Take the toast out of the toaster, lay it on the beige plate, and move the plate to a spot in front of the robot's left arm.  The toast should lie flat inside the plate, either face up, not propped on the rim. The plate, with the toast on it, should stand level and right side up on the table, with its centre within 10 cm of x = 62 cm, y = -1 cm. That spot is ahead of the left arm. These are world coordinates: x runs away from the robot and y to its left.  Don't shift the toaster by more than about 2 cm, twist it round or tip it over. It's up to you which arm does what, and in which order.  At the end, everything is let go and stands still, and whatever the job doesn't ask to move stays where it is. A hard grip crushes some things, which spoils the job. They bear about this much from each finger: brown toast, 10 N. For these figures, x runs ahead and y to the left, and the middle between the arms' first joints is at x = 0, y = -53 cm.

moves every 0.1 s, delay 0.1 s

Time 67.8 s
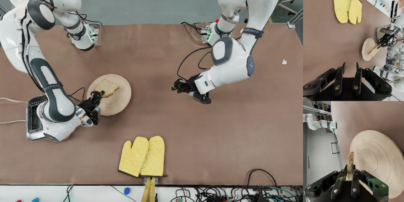C571 R424707333537550578474587458020e367619379 L528683326439578511422438507036e615579415

R512517499503499494500 L468522501499500508500
R511514498502500494500 L465522500500500509500
R510513498502500495500 L460524499500500511500
R509511497502500495500 L467519497499501509500
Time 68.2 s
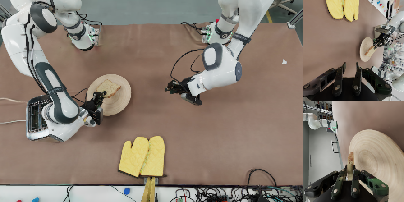C571 R425711334537547580476588459020e367623377 L519690328433573512427432507036e613582410

R509509497501500495500 L465521496499501509500
R509508496501500495500 L463522496499500509500
R509507496501500495500 L458524497499500511500
R509506496501500496500 L466519497499500509500
